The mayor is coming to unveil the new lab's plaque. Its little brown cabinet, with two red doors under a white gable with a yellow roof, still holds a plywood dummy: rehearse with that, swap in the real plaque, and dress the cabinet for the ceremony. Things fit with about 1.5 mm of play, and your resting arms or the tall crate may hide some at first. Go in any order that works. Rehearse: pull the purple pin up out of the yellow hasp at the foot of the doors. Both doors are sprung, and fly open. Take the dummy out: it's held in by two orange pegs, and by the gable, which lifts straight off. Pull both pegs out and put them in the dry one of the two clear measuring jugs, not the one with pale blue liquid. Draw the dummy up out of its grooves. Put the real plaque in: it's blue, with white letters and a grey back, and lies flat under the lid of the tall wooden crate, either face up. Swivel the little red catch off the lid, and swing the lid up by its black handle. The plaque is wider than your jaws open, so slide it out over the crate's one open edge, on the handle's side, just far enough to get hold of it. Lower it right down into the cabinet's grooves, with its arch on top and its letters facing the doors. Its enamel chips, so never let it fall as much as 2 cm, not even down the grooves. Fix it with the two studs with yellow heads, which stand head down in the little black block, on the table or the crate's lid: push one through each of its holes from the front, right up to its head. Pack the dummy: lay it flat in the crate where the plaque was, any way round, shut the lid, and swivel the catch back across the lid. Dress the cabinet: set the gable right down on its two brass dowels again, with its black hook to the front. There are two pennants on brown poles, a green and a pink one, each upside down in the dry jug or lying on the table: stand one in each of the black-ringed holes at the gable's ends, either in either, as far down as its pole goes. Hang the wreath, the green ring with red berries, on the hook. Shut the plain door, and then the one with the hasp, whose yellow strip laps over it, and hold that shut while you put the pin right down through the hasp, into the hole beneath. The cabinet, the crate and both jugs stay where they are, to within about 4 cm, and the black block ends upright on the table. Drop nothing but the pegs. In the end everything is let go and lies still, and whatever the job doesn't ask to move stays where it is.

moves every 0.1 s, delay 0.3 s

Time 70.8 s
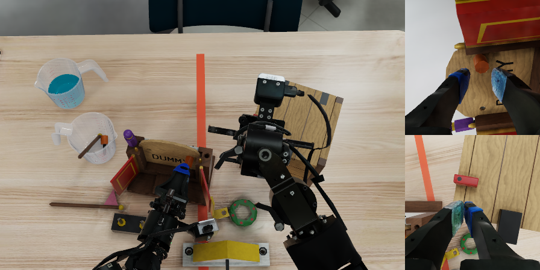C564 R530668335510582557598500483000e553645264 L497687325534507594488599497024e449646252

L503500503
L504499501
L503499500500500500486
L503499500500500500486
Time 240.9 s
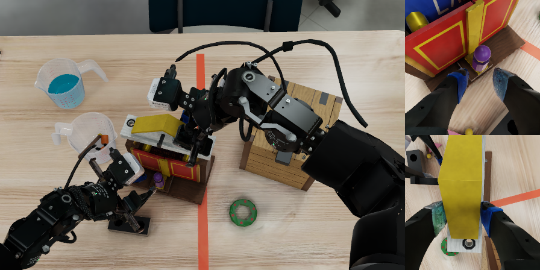C564 R494667331452587509524503597032e561624293 L480697320563562547560499420027e428633256

R499504500
R500504500
R500504500
R500505500
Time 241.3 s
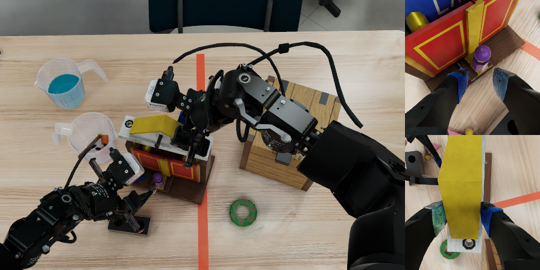C564 R493669331452587509524503597032e560624293 L480697320563562547560499420027e428633256

R500506500
R501507500
R501507500
R500507499
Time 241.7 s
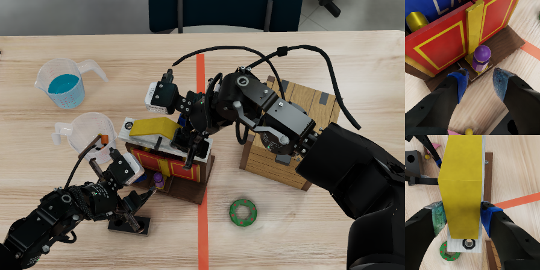C564 R493670331452587509524503597032e560625293 L480697320563562547560499420027e428633256

R500507500
R500506500
R500507500
R500507500
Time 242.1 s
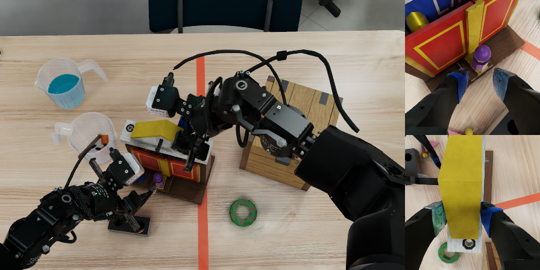C564 R493673331452587509524503597032e559626292 L480697320563562547560499420027e428633256

R501507500
R501507500
R500507500
R500507499
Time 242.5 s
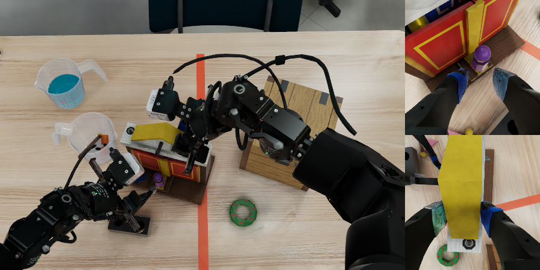C564 R493676331452587509524503597032e559626292 L480697320563562547560499420027e428633256

R500500500
R500500500
hold
hold
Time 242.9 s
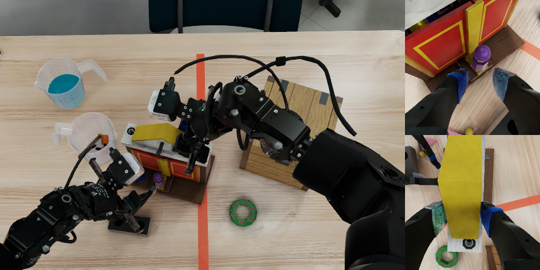C564 R493676331452587509524503597032e559626292 L480697320563562547560499420027e428633256

R501504499
R501507499
R501507499
R500500500
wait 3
R500504500
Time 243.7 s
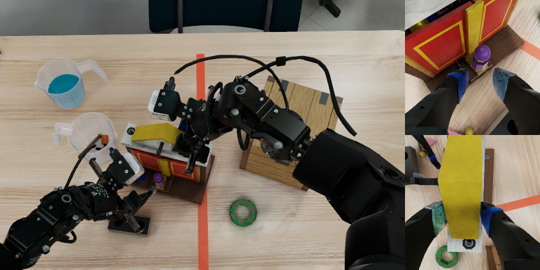C564 R493676331452587509524503597032e559626292 L480697320563562547560499420027e428633256

R501507499
R501507499
R500500500
hold
hold
hold
R501504500
R501507499
R501507499
R500500500
hold
hold
hold
R501504500
R501506500
R501507500
R500500500
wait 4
